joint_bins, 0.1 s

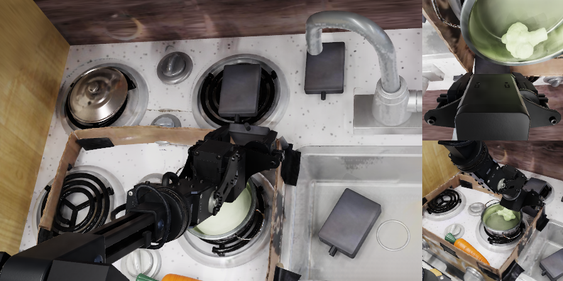R joints -5 5 53 7 -13 177, 312 -30 66, 68 -10 -72, 15 99 1, 48. Camera 9 -191 705, 41 28 -87, 9 -96 -26

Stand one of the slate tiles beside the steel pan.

129 128 128 136 128 120 255
